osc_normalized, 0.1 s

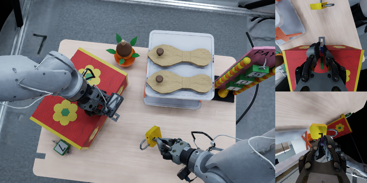R 257 -74 120, 29 71 -64, -68 63 38, 8. L 338 120 178, -21 -50 -84, -92 39 -1, 6. Camera 230 0 943, 24 3 -97, 12 -99 0

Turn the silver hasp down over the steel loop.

[0.000, 0.000, 0.000, 0.000, 0.000, 0.000, 1.00, -0.006, -0.011, -0.002, 0.120, -0.041, -0.002, 1.00]
